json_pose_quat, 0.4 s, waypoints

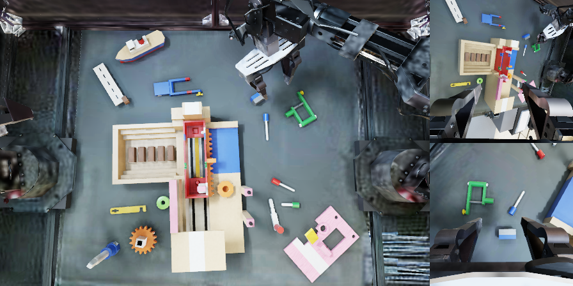R 209 -141 126, -41 -28 -87, -57 82 0, 60. L 59 255 393, 12 -49 -86, 19 -84 50, 61. Camera 0 1 699, 12 0 -99, 1 -100 0
{"right": {"position": [0.209, -0.141, 0.126], "rotation": [0.245, 0.286, -0.923, 0.077], "gripper": 0.060}, "left": {"position": [0.059, 0.255, 0.393], "rotation": [0.259, 0.959, 0.107, 0.033], "gripper": 0.061}}

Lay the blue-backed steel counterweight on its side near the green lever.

{"right": {"position": [0.229, -0.108, 0.046], "rotation": [0.252, 0.282, -0.922, 0.078], "gripper": 0.061}, "left": {"rotation": [0.259, 0.959, 0.108, 0.033]}}
